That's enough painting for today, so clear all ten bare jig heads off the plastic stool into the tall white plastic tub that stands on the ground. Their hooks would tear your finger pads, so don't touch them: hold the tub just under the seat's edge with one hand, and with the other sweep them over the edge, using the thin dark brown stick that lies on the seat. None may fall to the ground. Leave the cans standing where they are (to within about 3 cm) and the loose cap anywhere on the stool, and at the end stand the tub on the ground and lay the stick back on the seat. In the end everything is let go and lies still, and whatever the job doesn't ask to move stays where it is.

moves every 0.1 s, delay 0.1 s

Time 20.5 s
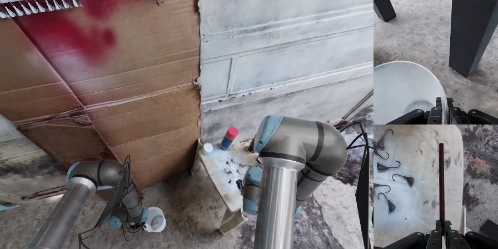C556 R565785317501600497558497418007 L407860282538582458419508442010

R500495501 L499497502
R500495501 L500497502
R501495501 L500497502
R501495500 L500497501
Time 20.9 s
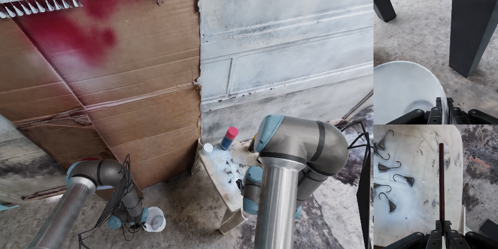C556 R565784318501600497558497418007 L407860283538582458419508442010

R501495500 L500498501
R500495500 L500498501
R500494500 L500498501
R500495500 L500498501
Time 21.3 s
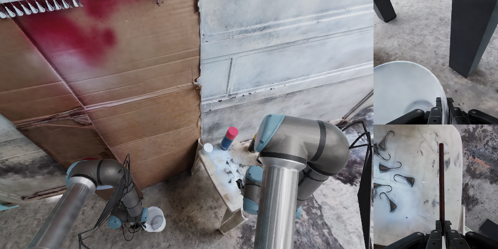C556 R565783318501600497558497418007 L407859283538582458419508442010

R500496500
R501497500
hold
hold
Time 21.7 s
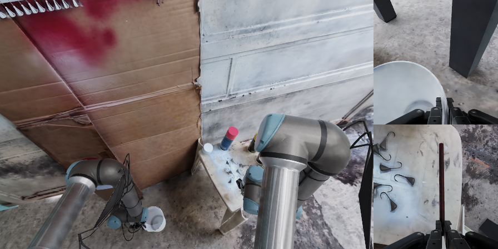C556 R565782317501600497558497418007 L407859283538582458419508442010

hold
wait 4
L502500504
L510498516501499501491
L522495533502498503491
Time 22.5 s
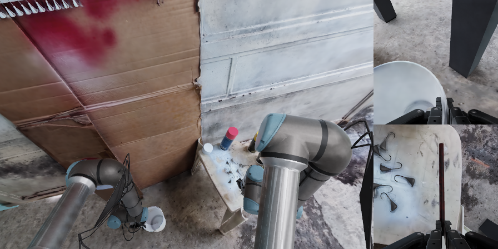C556 R565782317501600497558497418007 L407859283538582458419508442010

L538490553503496504491
L558485571504495504491
L580478583504493504491
L603471590504492503491
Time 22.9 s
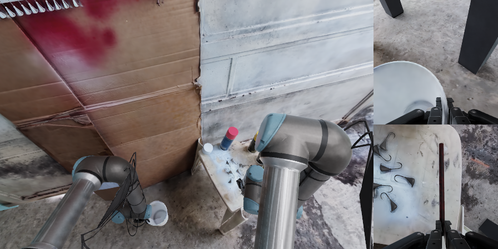C556 R565782318501600497558497418007 L414857294537584460420507440010

L587476570503494502491
L603470567502493501491
L620465561502493500491
L599471546501495500491
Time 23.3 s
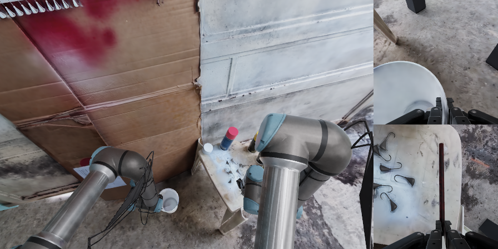C556 R565782317501600497558497418007 L440850315537586465424506435010

L617464541500494498491
L629459532499494497491
L604466523499496497491
L615461515498496497491
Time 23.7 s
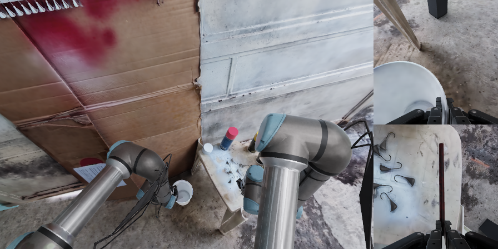C556 R565782317501600497558497418007 L464843324539586467427507432010

L616460506498496496491
L617458499497496496491
L607461494497497496491
L584469492497498497490
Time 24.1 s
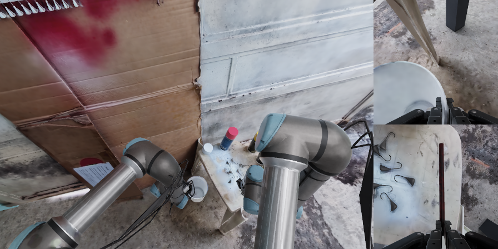C556 R565782317501600497558497418007 L491834326543584467430508429010

L556479494498499498491
L533487496
L518493498
L509496499
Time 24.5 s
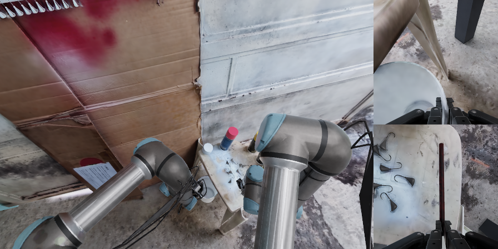C556 R565782317501600497558497418007 L506828325545583466431508428010

L505498500
L503498501
L502499501
hold
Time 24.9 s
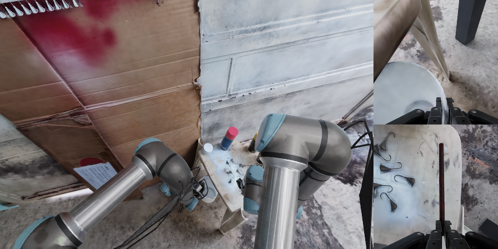C556 R565782317501600497558497418007 L508827325545582466431508428010

hold
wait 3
R500506503500498500493
R500511505500496500493
R500517507500494500493
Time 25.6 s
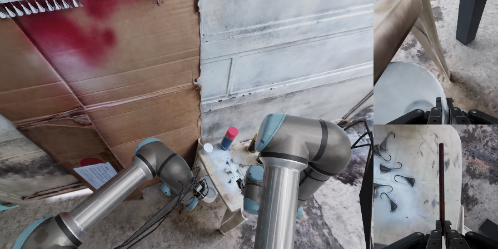C556 R565782318501600497558497418007 L508827325545582466431508428010

R500521508500493500493
R501521508501493500493
R501522508501493500493
R501522508501493500493
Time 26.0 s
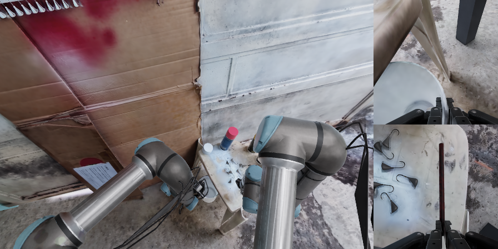C556 R565786320501600498562497422007 L508827325545582466431508428010

R501522509501492500493
R501523509501492500493
R501522509501492501493
R501522509501492501493
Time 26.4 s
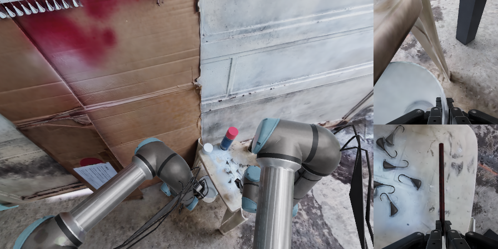C556 R566791322501600499567498425007 L508827325545582466431508428010

R501522509500492501493
R501523509500492500493
R502523509500492500493
R501522508500493500493
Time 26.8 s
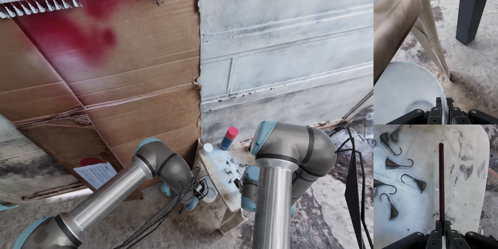C556 R566797324501600499571499430007 L508827325545582466431508428010

R501519505500495500493
R500516503500497500493
R495511505499492501493
R491508507498486502493
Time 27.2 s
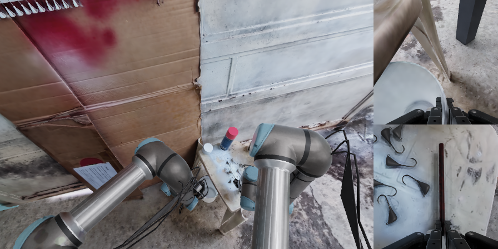C556 R566801326501600500575499433007 L508827325545582466431508428010

R489505508497485502493
R489504508497480503493
R489503507496477503493
R491501507497474504493
